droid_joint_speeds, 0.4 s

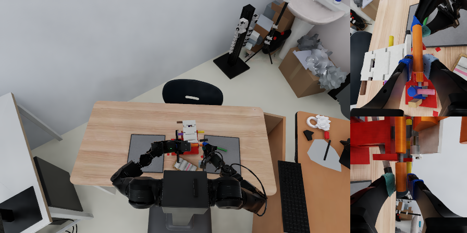R joints 3 46 -43 82 -48 -25 6, 294 -117 139, 83 52 -20, 22 2 97, 14. L joints -26 -35 45 104 -10 -37 17, 274 -26 204, 29 -78 -55, -91 -5 -41, 12. Camera -111 17 1246, 47 2 -88, 2 -100 -2

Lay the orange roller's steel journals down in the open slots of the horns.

[0.03, -0.07, 0.00, -0.12, -0.01, -0.04, 0.05, 1.00, 0.00, 0.00, 0.00, 0.00, 0.00, 0.00, 0.00, 1.00]
